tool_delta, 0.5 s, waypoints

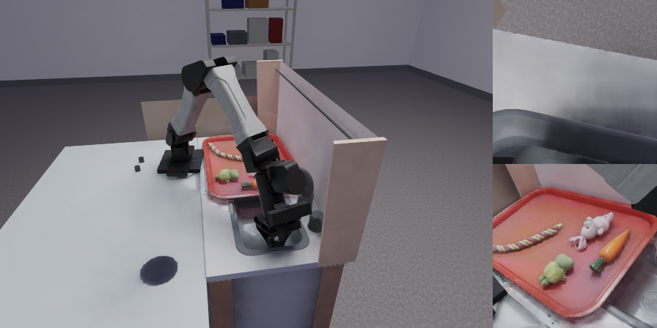R 75 563 551, 21 88 -42, -93 5 -37, 24. Camera 524, 0 51 86, 100 0 0

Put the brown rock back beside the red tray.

R534505443504501501476
